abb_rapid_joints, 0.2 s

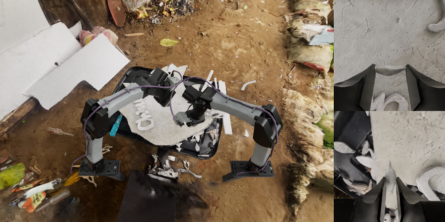R joints 50 109 88 -64 -21 -66, 213 -99 103, -21 31 -93, 88 47 -4, 15. L joints -42 117 99 -40 11 6, 343 48 121, 27 -49 -83, -79 -60 10, 49. Camera -150 19 961, 46 3 -89, 1 -100 -2
T_ROB_R: MoveAbsJ [49.7,108.5,88.5,-63.6,-21.0,-66.3], vmax, fine, tool0;
T_ROB_R: g_MoveTo 15.5;
T_ROB_L: MoveAbsJ [-42.3,116.5,98.8,-39.7,10.8,5.7], vmax, fine, tool0;
T_ROB_L: g_MoveTo 48.6;

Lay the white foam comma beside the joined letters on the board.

T_ROB_R: MoveAbsJ [48.6,112.3,85.1,-57.5,-21.4,-67.8], vmax, fine, tool0;
T_ROB_R: g_MoveTo 0.0;
T_ROB_L: MoveAbsJ [-39.5,125.7,111.3,-57.9,4.5,2.1], vmax, fine, tool0;
T_ROB_L: g_MoveTo 30.5;
